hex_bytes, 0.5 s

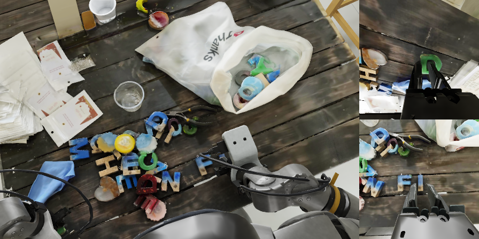R 104 656 129, -21 86 47, 94 5 34, 20. L -251 666 -9, 7 99 -8, -76 1 -64, 13. Camera 701, 0 95 32, 100 0 0

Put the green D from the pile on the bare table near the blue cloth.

800800800800800800C107F382986E7E380A7EEFFF
